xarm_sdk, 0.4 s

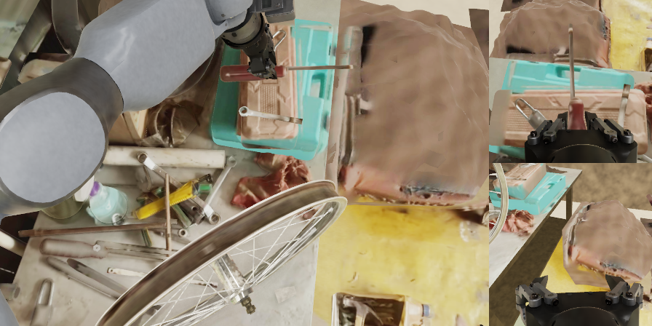R 297 -343 133, 77 19 -61, 26 -97 3, 90. L 735 -5 183, 24 -30 -92, -97 -15 -21, 27. Camera 211 -10 911, 40 5 -91, 12 -99 0
right.set_servo_cartesian([297.4, -343.4, 132.6, 177.2, -52.7, 17.3])
right.set_gripper_position(850)
left.set_servo_cartesian([734.6, -4.6, 183.0, -167.5, -18.8, -85.2])
left.set_gripper_position(259)

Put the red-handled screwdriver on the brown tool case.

left.set_servo_cartesian([752.2, -6.8, 147.5, -165.2, -18.5, -85.5])
left.set_gripper_position(0)
